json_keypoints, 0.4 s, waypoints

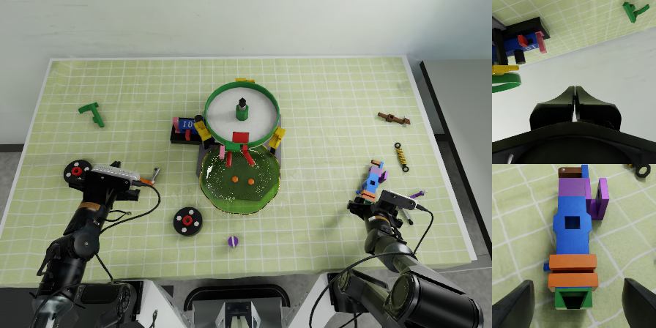R 228 -401 50, 64 -31 -70, -42 -91 2, 64. L 284 278 221, 90 -6 -43, 18 96 24, 0. Camera -3 1 868, 41 -4 -91, -4 -100 3
{"right": {"points": [150.9, -363.9, 134.7, 245.2, -362.8, 49.5, 210.2, -439.3, 51.3]}, "left": {"points": [176.4, 285.1, 272.5, 286.3, 287.5, 223.2, 282.7, 268.4, 218.5]}}

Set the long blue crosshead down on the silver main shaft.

{"right": {"points": [150.8, -363.9, 134.7, 245.3, -362.6, 49.5, 210.0, -439.7, 51.3]}, "left": {"points": [158.8, 277.7, 268.3, 267.7, 268.9, 217.6, 264.3, 249.2, 217.7]}}
